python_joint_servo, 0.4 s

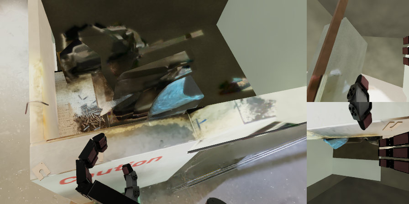R joints 121 -68 -149 -98 -5 13 -47, 454 -149 45, 60 16 -78, 72 32 62, 73, tips -29 89 164, -14 166 190, -18 189 166, -16 209 138. L joints 82 38 157 107 111 -53 127, 355 488 87, 79 1 -61, -61 -2 -79, 122, tips -34 -91 164, 69 -223 214, 64 -250 188, 61 -267 155. Camera 289 -115 700, 44 -25 -86, -26 -95 14
right.servo_j([2.119, -1.193, -2.595, -1.714, -0.090, 0.224, -0.812])
right.gripper.move(0.073)
right.move_thumb(-0.029, 0.089, 0.164)
right.move_index(-0.014, 0.166, 0.190)
right.move_middle(-0.018, 0.189, 0.166)
right.move_ring(-0.016, 0.209, 0.138)
left.servo_j([1.430, 0.665, 2.731, 1.868, 1.934, -0.917, 2.215])
left.gripper.move(0.122)
left.move_thumb(-0.034, -0.091, 0.164)
left.move_index(0.069, -0.223, 0.214)
left.move_middle(0.064, -0.250, 0.188)
left.move_ring(0.061, -0.267, 0.155)

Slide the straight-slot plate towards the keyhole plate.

right.servo_j([2.120, -1.204, -2.594, -1.667, -0.103, 0.187, -0.802])
right.move_thumb(-0.030, 0.089, 0.163)
